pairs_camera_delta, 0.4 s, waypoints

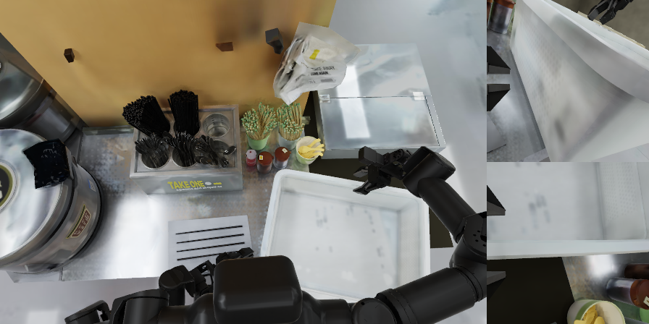R 407 75 1176, -46 37 81, 20 -84 50, 58. L 18 329 1187, 79 -33 52, 1 85 52, 11. Camera 1297, -2 -38 -93

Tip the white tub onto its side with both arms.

R: position x=+2 y=-2 z=-5 rotation rx=+0.1 ry=-0.1 rz=+0.0 grip=-5 | L: position x=+9 y=+5 z=-1 rotation rx=+2.3 ry=+1.0 rz=+0.4 grip=-11
